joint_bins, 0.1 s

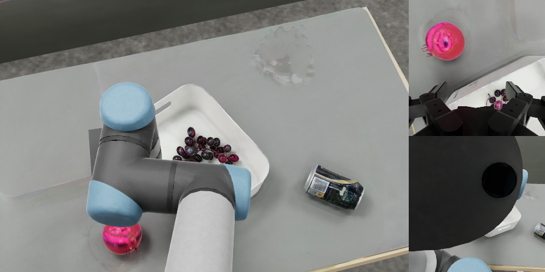R joints -216 -107 140 -123 -90 -105, 327 -69 131, 0 0 -100, 94 -35 0, 85. Camera -56 24 1050, 40 -23 -89, -50 -87 0

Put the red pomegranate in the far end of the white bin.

131 126 129 129 128 136 254
